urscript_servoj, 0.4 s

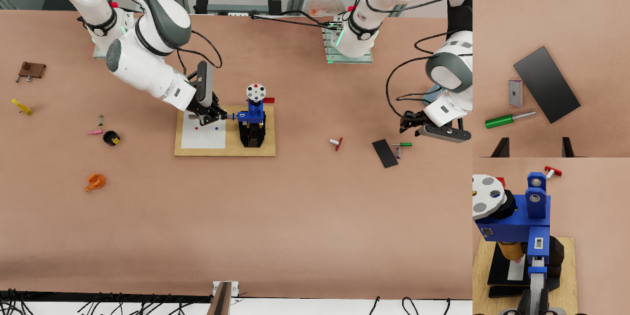R joints 7 20 38 -120 47 157 -92, 454 -21 214, 0 65 -76, 100 2 2, 12. L joints 108 -33 -97 -139 -46 132 57, 463 623 133, 0 -1 -100, -25 -97 1, 50. Camera 840 27 936, -32 0 -95, -1 100 0
servoj([0.1266, 0.3470, 0.6620, -2.0993, 0.8154, 2.7329, -1.6074]) # right
rq_move(220) # right
servoj([1.8767, -0.5701, -1.6881, -2.4221, -0.7972, 2.2989, 1.0015]) # left
rq_move(111) # left

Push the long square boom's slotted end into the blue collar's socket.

servoj([0.1565, 0.3715, 0.6518, -2.0721, 0.7904, 2.7466, -1.5786]) # right
rq_move(254) # right
